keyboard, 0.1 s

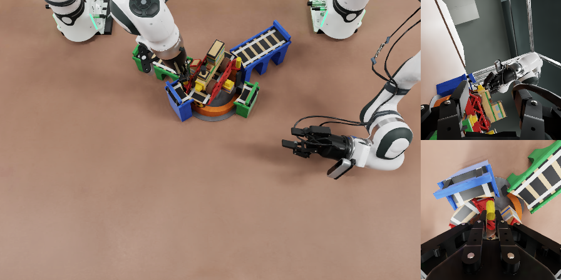R -96 885 536, 17 98 7, -26 -2 96, 16. L 221 857 306, -96 -22 14, 25 -93 25, 58. Camera 1059, -1 94 33, 100 1 0

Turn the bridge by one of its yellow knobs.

R> x16 L> x1
